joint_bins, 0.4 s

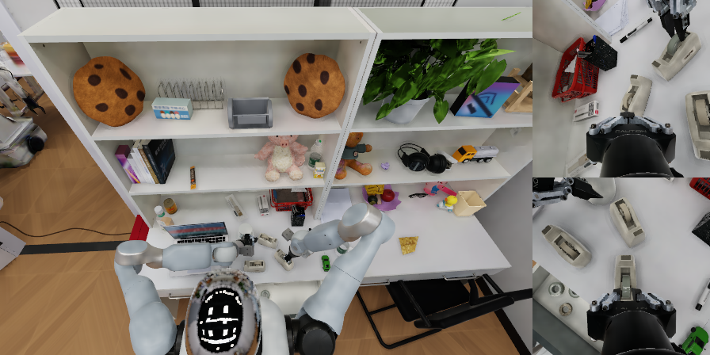R joints -124 -56 45 115 118 -18 10, 393 -217 64, 15 12 -98, 62 -79 0, 24. L joints -4 -55 75 -107 -30 40 -7, 504 -62 90, 57 -46 -68, -77 -3 -63, 0. Camera -108 -64 1288, 65 -4 -75, -4 -100 2

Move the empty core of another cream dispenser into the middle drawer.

138 131 126 133 129 123 126 68 128 128 128 128 128 128 128 0
